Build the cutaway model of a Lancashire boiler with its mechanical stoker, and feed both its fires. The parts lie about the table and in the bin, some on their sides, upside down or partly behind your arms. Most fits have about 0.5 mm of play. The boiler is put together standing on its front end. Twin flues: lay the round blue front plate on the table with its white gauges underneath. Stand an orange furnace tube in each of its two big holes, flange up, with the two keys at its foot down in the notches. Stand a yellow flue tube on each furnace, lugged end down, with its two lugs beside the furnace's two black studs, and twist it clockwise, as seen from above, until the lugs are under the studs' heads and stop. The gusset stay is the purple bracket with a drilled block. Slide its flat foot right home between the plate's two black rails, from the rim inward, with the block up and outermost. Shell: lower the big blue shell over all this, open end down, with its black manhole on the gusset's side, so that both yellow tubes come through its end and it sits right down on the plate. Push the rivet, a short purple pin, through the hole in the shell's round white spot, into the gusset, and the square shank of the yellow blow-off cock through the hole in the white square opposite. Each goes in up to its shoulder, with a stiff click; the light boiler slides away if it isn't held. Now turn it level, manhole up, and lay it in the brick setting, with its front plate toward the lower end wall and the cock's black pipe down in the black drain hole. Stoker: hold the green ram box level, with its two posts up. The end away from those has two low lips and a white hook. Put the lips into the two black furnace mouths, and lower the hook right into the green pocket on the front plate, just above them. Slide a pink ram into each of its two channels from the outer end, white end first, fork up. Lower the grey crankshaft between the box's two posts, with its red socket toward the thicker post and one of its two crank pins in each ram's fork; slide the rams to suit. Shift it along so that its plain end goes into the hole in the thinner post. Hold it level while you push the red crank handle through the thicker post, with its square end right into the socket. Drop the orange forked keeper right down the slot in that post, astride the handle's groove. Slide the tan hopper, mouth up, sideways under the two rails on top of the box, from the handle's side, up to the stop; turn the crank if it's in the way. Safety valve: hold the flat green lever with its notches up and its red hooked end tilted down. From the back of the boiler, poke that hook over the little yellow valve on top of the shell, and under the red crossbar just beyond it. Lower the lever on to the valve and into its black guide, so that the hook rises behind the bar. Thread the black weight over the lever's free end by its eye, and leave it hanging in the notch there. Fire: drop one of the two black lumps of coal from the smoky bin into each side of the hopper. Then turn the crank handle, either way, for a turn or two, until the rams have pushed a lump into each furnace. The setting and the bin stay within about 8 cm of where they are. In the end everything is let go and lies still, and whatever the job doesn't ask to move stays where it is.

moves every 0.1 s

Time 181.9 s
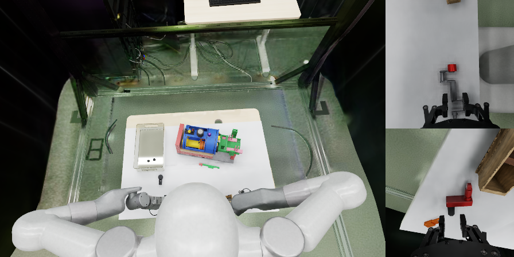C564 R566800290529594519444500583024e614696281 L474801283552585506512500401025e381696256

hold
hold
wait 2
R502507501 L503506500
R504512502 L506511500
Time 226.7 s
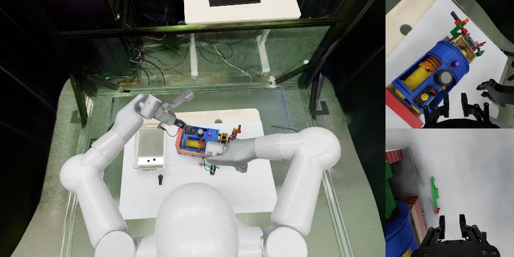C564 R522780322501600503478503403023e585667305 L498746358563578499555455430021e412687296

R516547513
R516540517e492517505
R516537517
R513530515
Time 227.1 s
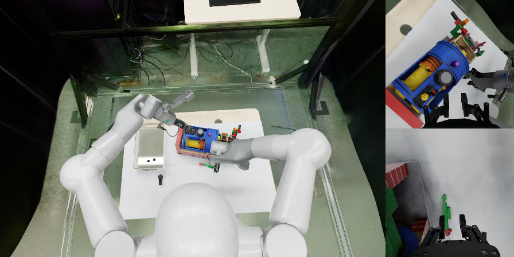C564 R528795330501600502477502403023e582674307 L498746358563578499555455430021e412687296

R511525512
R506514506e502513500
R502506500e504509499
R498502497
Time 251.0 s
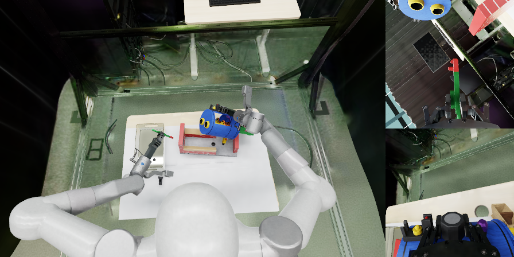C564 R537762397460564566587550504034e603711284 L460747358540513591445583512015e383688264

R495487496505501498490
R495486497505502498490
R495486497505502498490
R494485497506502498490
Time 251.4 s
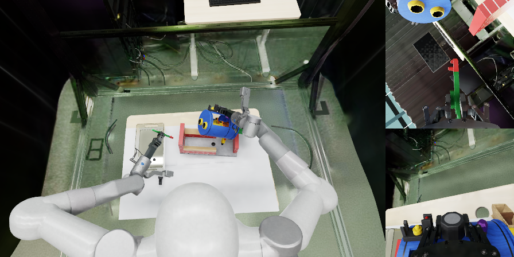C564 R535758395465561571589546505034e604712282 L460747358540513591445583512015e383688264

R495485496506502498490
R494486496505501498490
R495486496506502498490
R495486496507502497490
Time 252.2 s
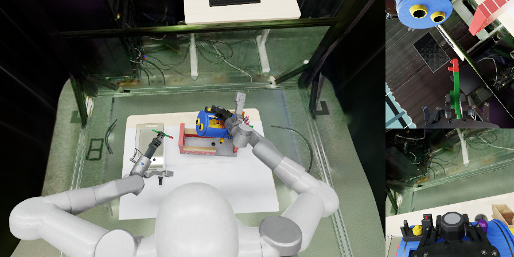C564 R531753390474553581593537505034e605714280 L460747358540513591445583512015e383688264

R493493497504501499490
R495492498505502498490
R494492497505501499490
R493494496505501499490
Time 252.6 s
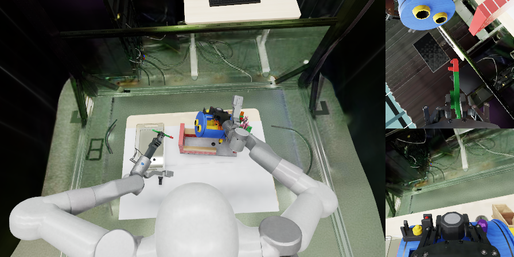C564 R530752389477550584594534505034e604715280 L460747358540513591445583512015e383688264

R495494496506502498490
R494494497505501498490
R495494499
R498493501
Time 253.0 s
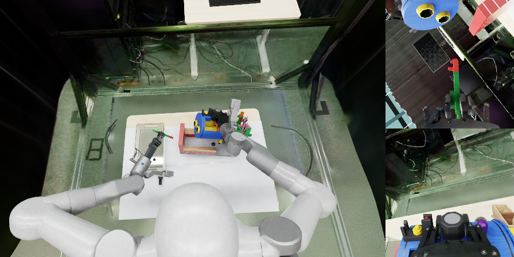C564 R528752387480547586595531505034e604716279 L460747358540513591445583512015e383688264

R499493502
R499493502
R500493502
R500493502
R500493502
R500493502
R500493502
R500494502
R500495502
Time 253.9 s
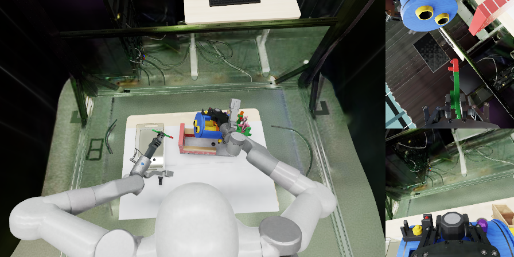C564 R528751388479546586595532506034e604716279 L460747358540513591445583512015e383688264

R500497501
R500498501
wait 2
R497498497503502499490
R494497494506503497490
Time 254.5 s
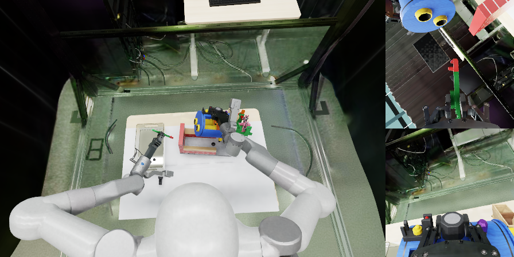C564 R528749388482543589595530504034e603717280 L460747358540513591445583512015e383688264

R489501489506502496490
R488504488506502495490
R489503489507502495490
R488503488506502496490
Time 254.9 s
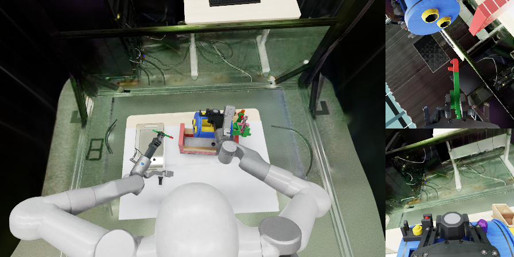C564 R525748385489534594597523503034e600720280 L460747358540513591445583512015e383688264

R488504488506502496490
R488503489506502495490
R489504489506503495490
R490504489507503495490
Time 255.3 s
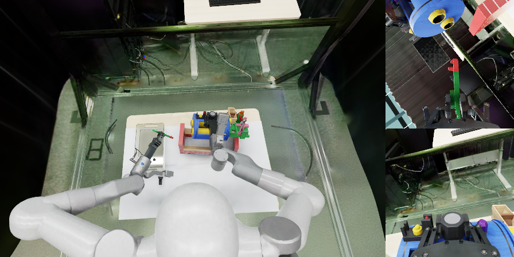C564 R522747381495524597599517501034e596723280 L460747358540513591445583512015e383688264

R489505489506502495490
R489505489506502495490e485516494
R490504489507503495490e484518492
R491505489506503496490
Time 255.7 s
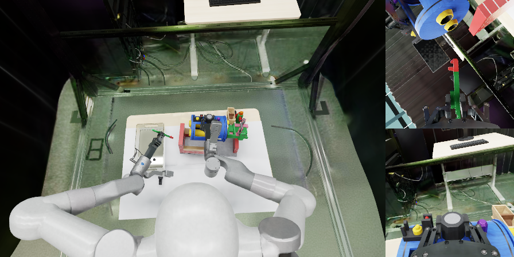C564 R518747377500513599599510498034e590729279 L460747358540513591445583512015e383688264

R491505489506503495490
R489504489506503495490
R488504489506502495490e481520486
R488504488506502495490e480522481
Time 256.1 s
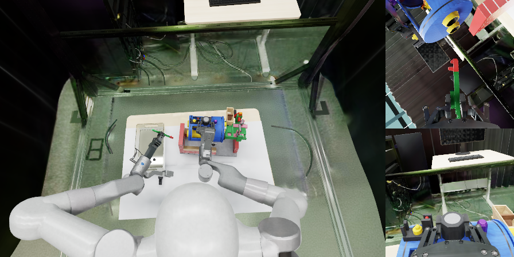C564 R514746374505502600600504495034e584734276 L460747358540513591445583512015e383688264

R491510488503503497490
R491512489501502497490
R491511491e488514483
R493512493e489515479
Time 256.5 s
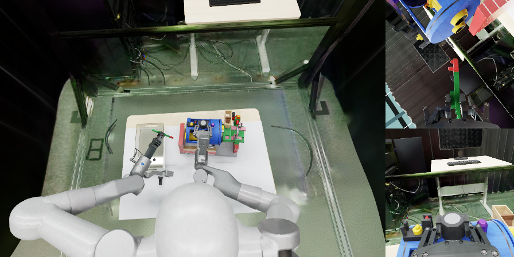C564 R511748370507498600600502493034e579739271 L460747358540513591445583512015e383688264

R497514494
R499509497
R498506498e493508486
R498508498e491510482
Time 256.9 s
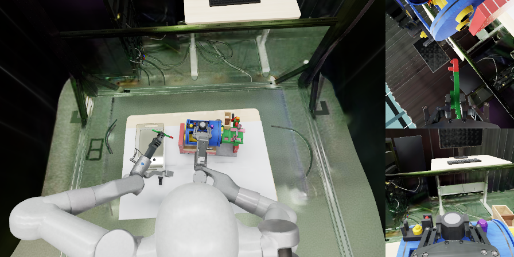C564 R511751370507498600600502493034e576742267 L460747358540513591445583512015e383688264

R499513497
R499512498
R498505499
R498502498e497504492
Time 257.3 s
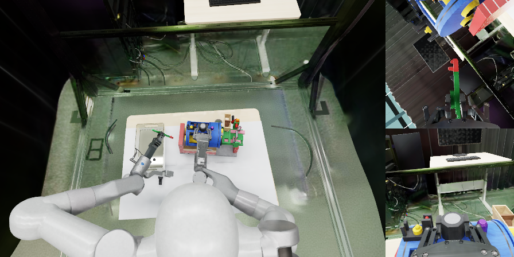C564 R511754370507499600600501493034e575744264 L460747358540513591445583512015e383688264

R498501498e497504492
R499503498
R498502498
R498502498
R498502498
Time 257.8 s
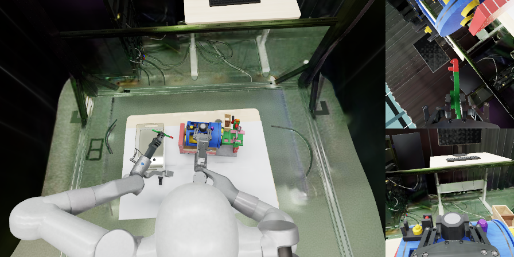C564 R511754370508499600600502492034e574744263 L460747358540513591445583512015e383688264

R498501499
R498501499
R498501499
R498501499
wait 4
R500503499
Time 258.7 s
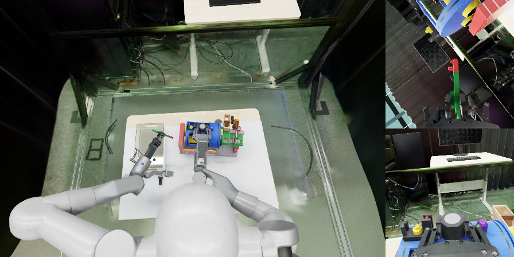C564 R511754369507499600600501493034e574744262 L460747358540513591445583512014e383688264

R501506500
R501508500
R500508500e494505489
R499505500e493506487
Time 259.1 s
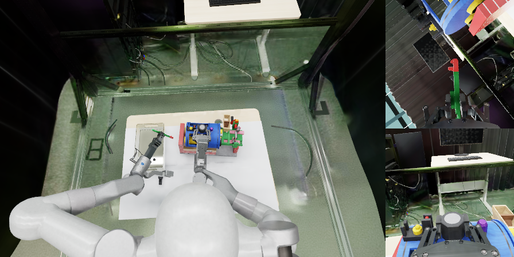C564 R510757369507499600600501493034e573745261 L460747358540513591445583512014e383688264

R502507500
R503507500
R501504500
R500504500
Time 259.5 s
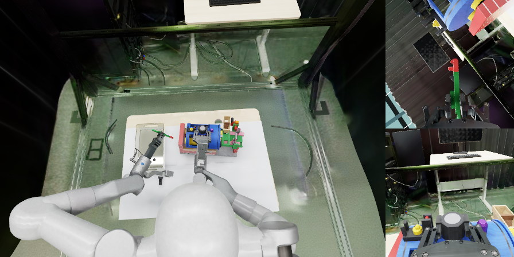C564 R511759369507499600600501493034e571746259 L460747358540513591445583512014e383688264

R500505501e495503492
R500505500e495503491
R502503500
R502501500
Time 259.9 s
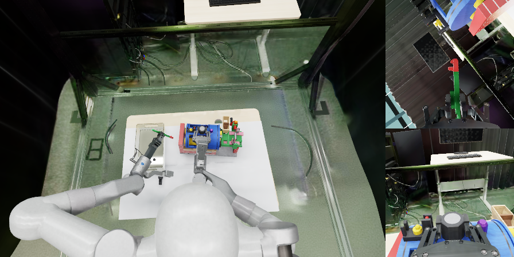C564 R510760369507499600600501493034e570747257 L460747358540513591445583512014e383688264

R502501500
R502501500
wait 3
R500500500500500500514
R499500500500500500507
R499500500500500500506
R499503500
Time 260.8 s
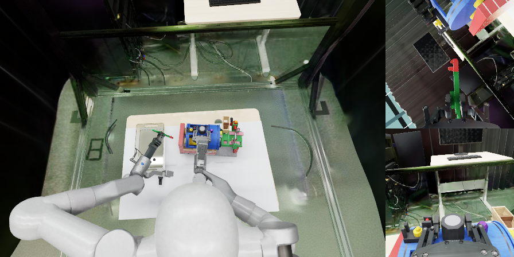C564 R510760369507498600600501493041e570747257 L460747358540513591445583512014e383688264

R500503500
R500503499
R500503499
R500503499
R500504499
R500504499
R500504500
R500503500
R500503499
R500503499
R500503499
R500503500
R500503500
R499500490
R498497480
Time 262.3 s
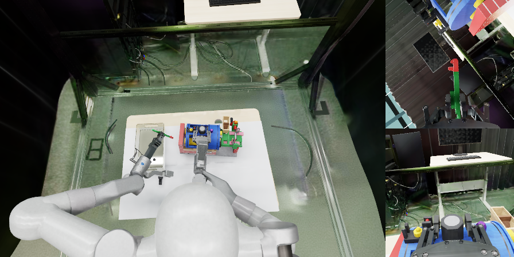C564 R510758367507498600600502493041e571747256 L460747358540513591445583512014e383688264

R499497473497497499500
R501498473496496497500
R509500477492491493500e532495476
R515502481487485490500e546488478
